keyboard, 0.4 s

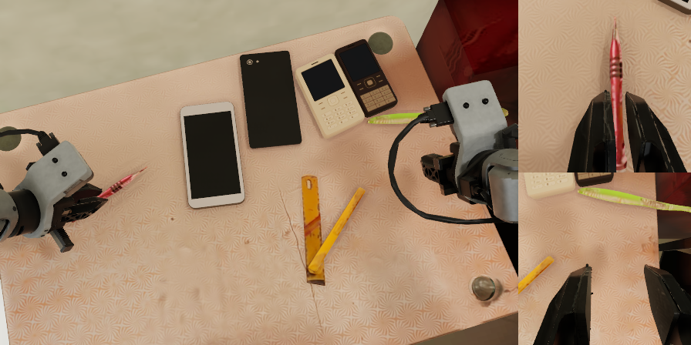R 214 636 238, -12 87 48, 97 0 24, 38. L -204 708 214, 53 76 38, 61 -2 -79, 10. Camera 735, 0 94 33, 100 0 0

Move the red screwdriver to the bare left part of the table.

R> x1 L> a3 f11 x10
